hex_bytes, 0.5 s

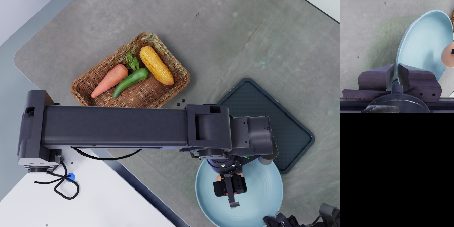R 222 661 -84, -38 83 41, -53 -56 63, 5. L 131 619 9, 30 88 -36, -4 39 92, 44. Camera 781, 0 97 24, 100 0 0

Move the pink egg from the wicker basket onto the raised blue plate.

800800800800800800FFF7DF82994E7FF806807FFF
